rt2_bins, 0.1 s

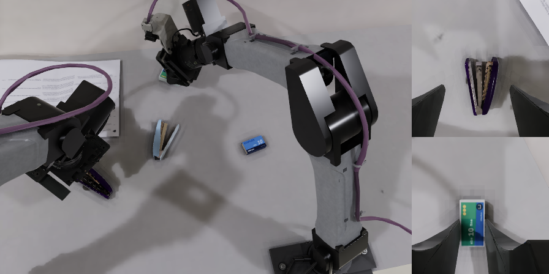R 468 -67 19, 33 60 -73, 87 -49 -1, 27. L 245 150 45, 23 25 -94, 71 -71 -2, 78. Camera 7 -7 715, 38 -15 -91, -18 -98 8

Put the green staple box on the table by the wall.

0 128 128 128 128 128 128 255 128 128 128 128 128 128 28
